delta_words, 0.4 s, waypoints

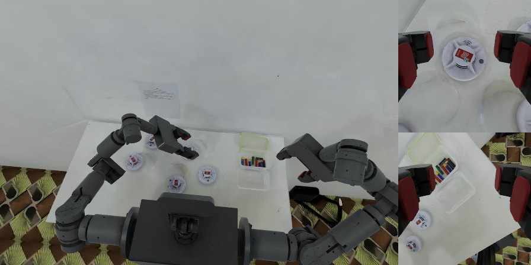R 424 985 445, 2 95 30, 67 21 -72, 106. L -29 1192 656, 55 82 17, 31 0 -95, 106. Camera 1271, 1 85 53, 100 -1 0

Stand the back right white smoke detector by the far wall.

R right 0 tipaway 0 L down 42 near 2 tipaway 0
